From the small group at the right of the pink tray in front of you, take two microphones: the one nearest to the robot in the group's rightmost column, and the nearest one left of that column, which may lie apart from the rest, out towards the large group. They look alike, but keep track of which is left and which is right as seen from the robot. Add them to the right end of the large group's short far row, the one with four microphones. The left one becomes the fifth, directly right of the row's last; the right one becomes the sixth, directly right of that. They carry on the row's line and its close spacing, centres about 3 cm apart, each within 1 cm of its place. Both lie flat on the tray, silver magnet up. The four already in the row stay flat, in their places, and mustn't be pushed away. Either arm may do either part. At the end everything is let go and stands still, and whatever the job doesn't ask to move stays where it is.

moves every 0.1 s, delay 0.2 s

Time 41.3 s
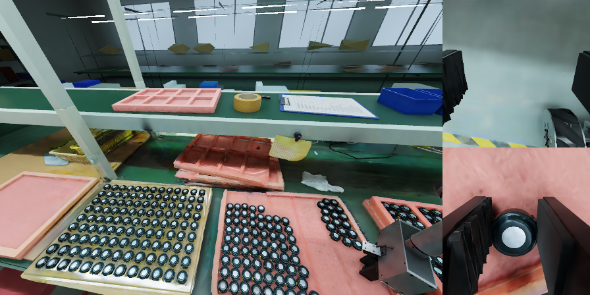C535 R602641290492600506563500578028e666529265 L386731262499597523600501500072e384618185 E500535

R499500500500500500506
hold
R500494500
R499488500
R495484504500503500500
R492482507501507500500
R485485513501513500500
R480489517500518500500
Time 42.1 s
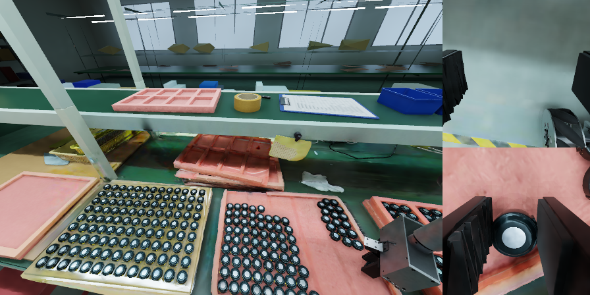C535 R602636292493600506566500575028e665528265 L386731262499597523600501500072e384618185 E500535

R476491520500522499500
R473493523500526500500
R470495526500529500500
R467497527500531499500
R464498530500533499500e446486533
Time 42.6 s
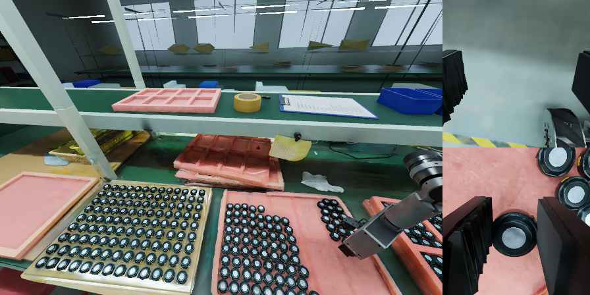C535 R590630302496599510592500540028e651519278 L386731262499597523600501500072e384618185 E500535

R462498531500535500500
R462499531500536500500
R461500531500536500500
R461501531500536500500
R461502532500536500500
